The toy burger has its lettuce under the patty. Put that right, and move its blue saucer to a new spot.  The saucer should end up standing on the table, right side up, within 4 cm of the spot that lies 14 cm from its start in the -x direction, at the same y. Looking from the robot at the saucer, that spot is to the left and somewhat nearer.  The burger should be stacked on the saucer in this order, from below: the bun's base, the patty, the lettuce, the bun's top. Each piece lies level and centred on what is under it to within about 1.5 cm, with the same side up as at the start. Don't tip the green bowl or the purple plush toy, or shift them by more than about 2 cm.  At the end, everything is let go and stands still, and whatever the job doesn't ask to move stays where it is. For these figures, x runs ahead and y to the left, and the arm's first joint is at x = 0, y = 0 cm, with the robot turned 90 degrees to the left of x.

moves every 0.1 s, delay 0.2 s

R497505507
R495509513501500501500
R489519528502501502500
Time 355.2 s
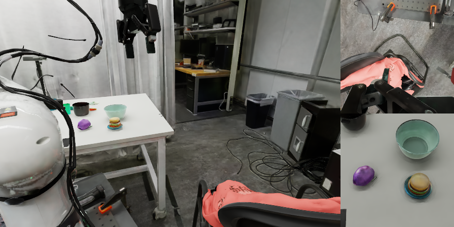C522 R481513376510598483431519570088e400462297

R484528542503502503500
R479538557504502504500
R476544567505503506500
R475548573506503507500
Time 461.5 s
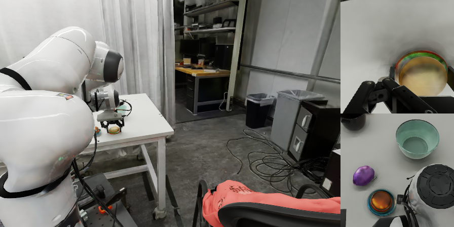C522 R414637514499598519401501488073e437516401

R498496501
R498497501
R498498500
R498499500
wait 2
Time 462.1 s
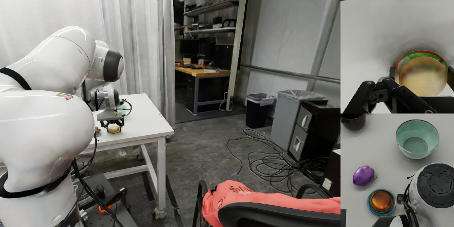C522 R414636514499598520401501488073e437515401

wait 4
R500497501
R500493501
R500487501
R500482500
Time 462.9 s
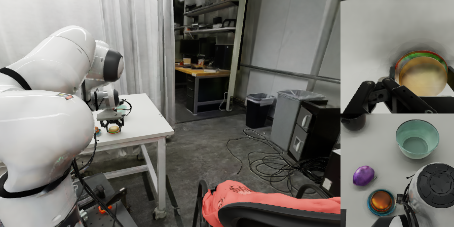C522 R414636514498598520401501488073e437515400

R497476498
R494472496
R483474492
R473477489
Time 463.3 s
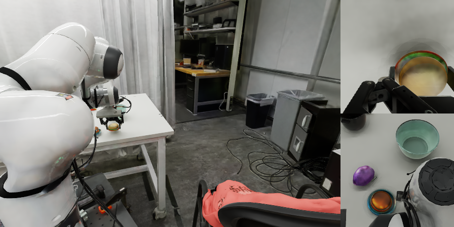C522 R412629515497598521401500488073e436511400

R464485487
R459491486
R457497486
R459499487
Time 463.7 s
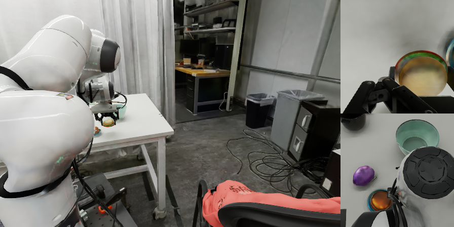C522 R403624513496598521401499486073e434507398

R473500491499503498490
R479501494500503498490
R485501496500503498490
R488501497500503497490
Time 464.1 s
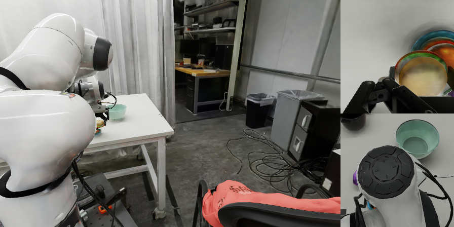C522 R391624510495598520401498486073e429506398

R488502498500502497490
R489502498500502497490
R491503499501503497490
R495502501501503497490
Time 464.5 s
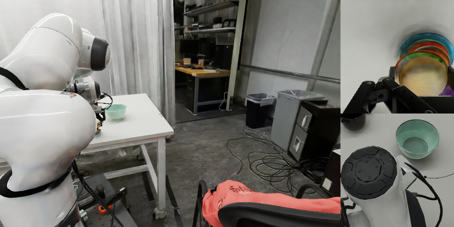C522 R386624508495598519401497486073e427506398

R496504501501503497490
R497505502501502497490
R498505502501502497490
R499506503501502497490
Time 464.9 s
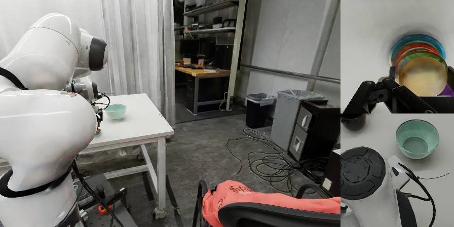C522 R383624507495598519401497486073e426506398

R500508504501503497490
R502508504501503497490
R502509505501503497490
R502509505501502497490
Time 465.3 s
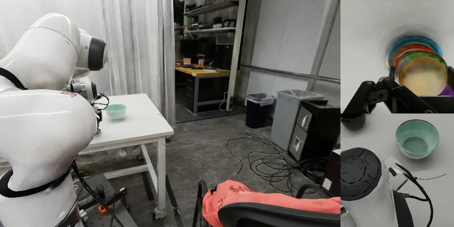C522 R382625507495598519401497486073e425506398

R502508506501502497490
R502507506502502497490
R502507506502502497490
R501507506502502497490
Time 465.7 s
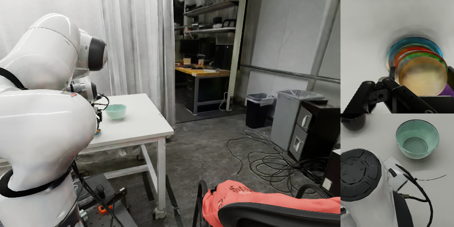C522 R383625506495598519401497486073e425506398

R500506506502502497490
R499504507
R499502507
R500500506
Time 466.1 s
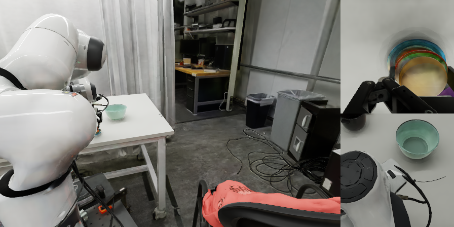C522 R383627506498598519401500488073e424507398

R501500505
R501500503
hold
hold
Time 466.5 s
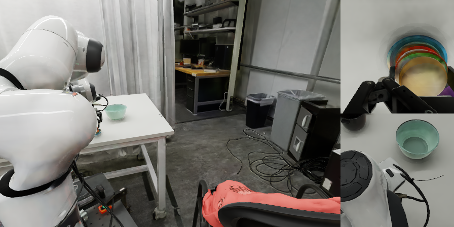C522 R383627508498598520401501488073e423508398

hold
hold
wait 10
R500499498499500501515
R500499498499500501515
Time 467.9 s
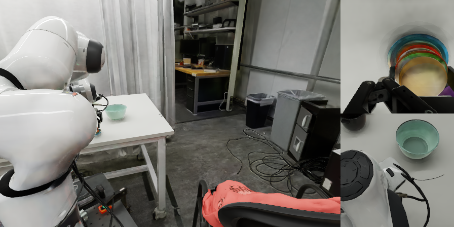C522 R383627508498598521401501488073e423508398

R500499498499500501515
R500500498499500500508
R501500498
hold
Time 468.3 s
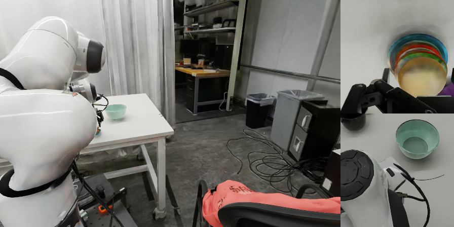C522 R383627508498598520401500489088e423508398

hold
hold
hold
hold
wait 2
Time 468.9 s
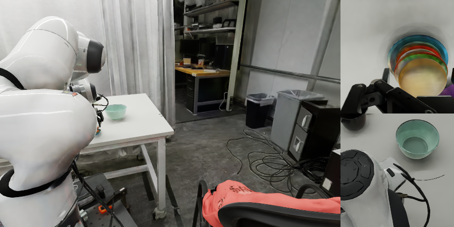C522 R383627508498598520401501489088e423508398

hold
R500495500
R500491500
R500482497
R501475495
R502465485
R504459475
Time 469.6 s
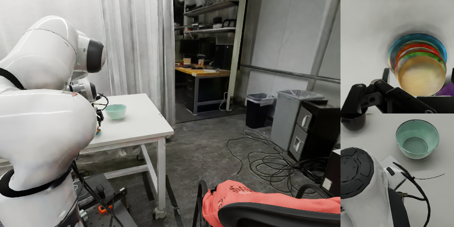C522 R383623508498598520401500488088e424505397

R505462468
R507467464
R507476466
R506483471
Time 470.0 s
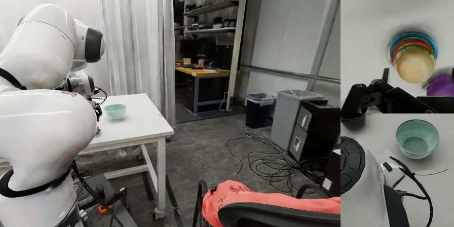C522 R383613503498598520401501486088e425496393

R504490480
R502494488501502502500
R500497494502503502500
R499498497502503503500
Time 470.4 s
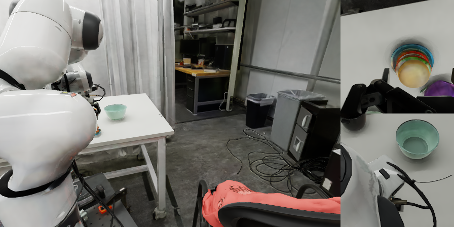C522 R384610497500598518401502486088e426491390

R498498499502503503500
R498497500503503503500
R499497500502502502500
R500498500
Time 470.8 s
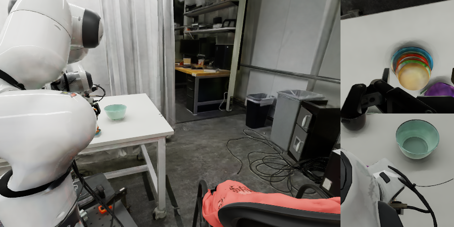C522 R384610496498598519401501487088e427489390

hold
hold
hold
hold
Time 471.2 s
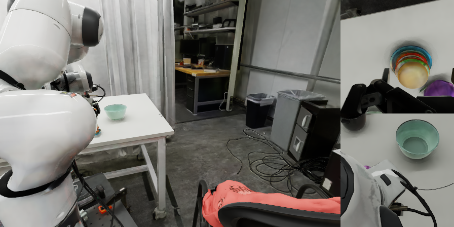C522 R384610496498598520401500488088e427488389

hold
hold
hold
hold
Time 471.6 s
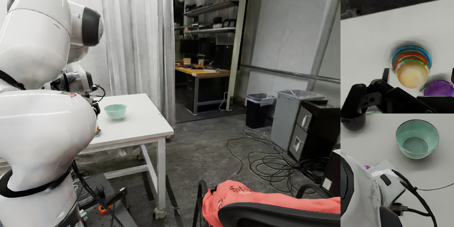C522 R384610496498598520401500488088e427488389

hold
hold
hold
hold
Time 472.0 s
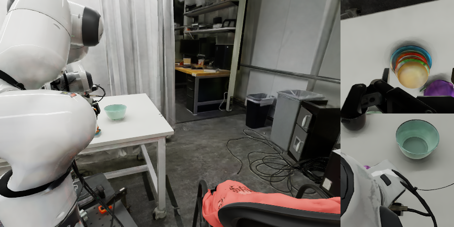C522 R384610496498598520401500488088e427488389

hold
hold
hold
hold
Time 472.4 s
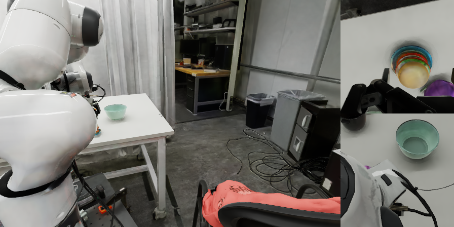C522 R384610496498598520401500488088e427488389

done
